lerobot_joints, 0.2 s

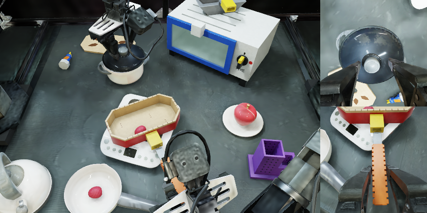R joints 43 45 -18 -51 88 123, -200 -13 53, 75 34 -57, 42 -91 1, 21. L joints 26 9 17 -4 60 64, 160 122 85, -5 -7 -100, -81 59 0, 44. Camera -425 2 559, 63 2 -77, 1 -100 -2
{"right_j1.pos": 42.7, "right_j2.pos": 45.1, "right_j3.pos": -18.2, "right_j4.pos": -51.2, "right_j5.pos": 88.2, "right_j6.pos": 122.9, "right_grip.pos": 33, "left_j1.pos": 26.0, "left_j2.pos": 9.5, "left_j3.pos": 16.9, "left_j4.pos": -4.5, "left_j5.pos": 60.0, "left_j6.pos": 63.7, "left_grip.pos": 70}

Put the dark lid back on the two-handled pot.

{"right_j1.pos": 42.7, "right_j2.pos": 45.1, "right_j3.pos": -18.2, "right_j4.pos": -51.2, "right_j5.pos": 88.2, "right_j6.pos": 122.9, "right_grip.pos": 0, "left_j1.pos": 26.0, "left_j2.pos": 8.5, "left_j3.pos": 15.3, "left_j4.pos": -4.1, "left_j5.pos": 62.7, "left_j6.pos": 63.1, "left_grip.pos": 71}
